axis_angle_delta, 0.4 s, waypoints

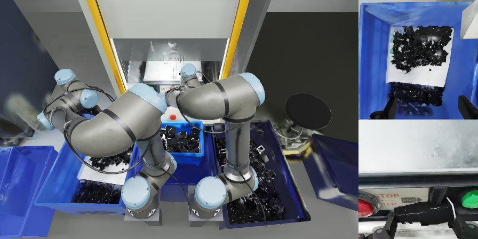R 647 -68 444, 31 0 -95, 1 -100 0, 77. L 396 448 541, 0 0 -100, 0 -100 0, 87. Camera -197 -25 1441, 55 0 -84, 0 -100 0

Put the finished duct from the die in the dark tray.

right position: -2.1 0.0 7.0; gripper: 3.7
left position: 0.0 0.0 0.0; rotation: 0.24 0.97 0.06 0.1
